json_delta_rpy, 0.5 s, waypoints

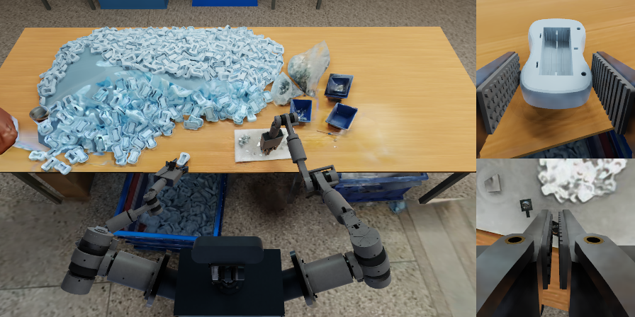R 643 -165 46, 15 5 -99, 32 -95 0, 4. L 582 277 39, 82 -22 -53, -26 -96 0, 51. Camera -155 -27 1306, 52 1 -86, 1 -100 0

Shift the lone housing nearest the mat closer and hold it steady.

{"right": {"position": {"x": -2.3, "y": -3.9, "z": -6.0}, "grip": 0.00}, "left": {"position": {"x": 2.8, "y": -29.8, "z": -1.1}, "rotation": {"roll": 0.1, "pitch": 0.1, "yaw": -8.2}, "grip": 0.57}}
